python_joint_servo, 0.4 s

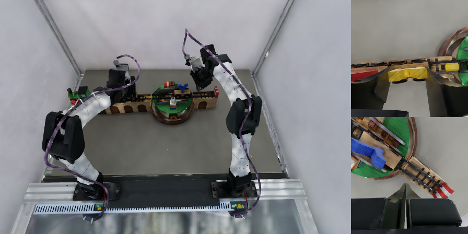R joints 14 119 120 -63 -11 -23, 463 -165 172, 38 31 -87, 65 -76 1, 0. L joints -17 97 71 -13 -12 -9, 462 200 155, 80 -3 -60, -4 -100 0, 60. Camera -184 -23 902, 54 -2 -84, -2 -100 2
right.servo_j([0.247, 2.086, 2.091, -1.102, -0.192, -0.405])
right.gripper.move(0.000)
left.servo_j([-0.290, 1.688, 1.248, -0.232, -0.201, -0.163])
left.gripper.move(0.060)

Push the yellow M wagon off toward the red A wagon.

left.servo_j([-0.280, 1.671, 1.251, -0.214, -0.178, -0.147])
